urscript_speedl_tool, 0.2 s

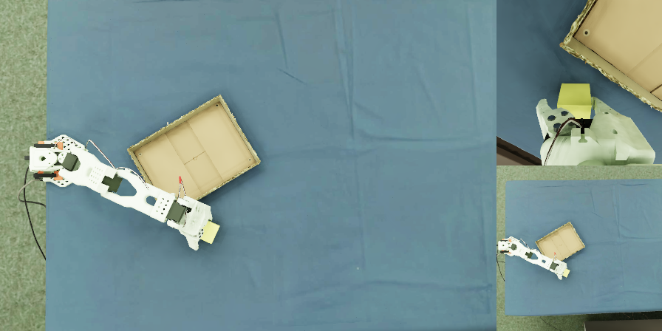R -60 1198 -29, 30 94 -14, 40 1 92, 58. Camera 1221, 2 100 8, 100 -2 0

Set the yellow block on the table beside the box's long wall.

speedl(in_tool([0.003, -0.004, 0.001, 0.00, -0.02, 0.01]), a=5)
rq_move(125)
